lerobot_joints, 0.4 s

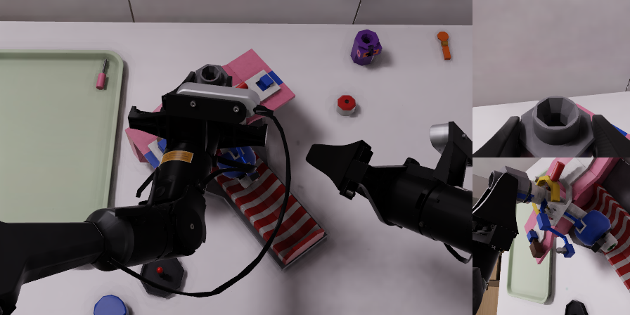R joints 17 68 -30 85 28 -39, 262 -114 215, 54 69 -49, 3 -60 -80, 98. L joints -52 106 -49 -58 -52 31, 386 44 206, 96 -15 -24, -15 -99 2, 42. Camera -28 -8 864, 43 2 -90, 2 -100 -1
{"right_j1.pos": 16.9, "right_j2.pos": 68.1, "right_j3.pos": -29.6, "right_j4.pos": 85.2, "right_j5.pos": 27.9, "right_j6.pos": -39.2, "right_grip.pos": 98, "left_j1.pos": -52.2, "left_j2.pos": 105.8, "left_j3.pos": -49.3, "left_j4.pos": -57.7, "left_j5.pos": -52.5, "left_j6.pos": 31.3, "left_grip.pos": 42}

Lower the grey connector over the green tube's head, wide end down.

{"right_j1.pos": 16.9, "right_j2.pos": 68.1, "right_j3.pos": -29.7, "right_j4.pos": 85.2, "right_j5.pos": 27.9, "right_j6.pos": -39.2, "right_grip.pos": 99, "left_j1.pos": -52.3, "left_j2.pos": 107.6, "left_j3.pos": -48.1, "left_j4.pos": -56.0, "left_j5.pos": -54.2, "left_j6.pos": 28.6, "left_grip.pos": 32}
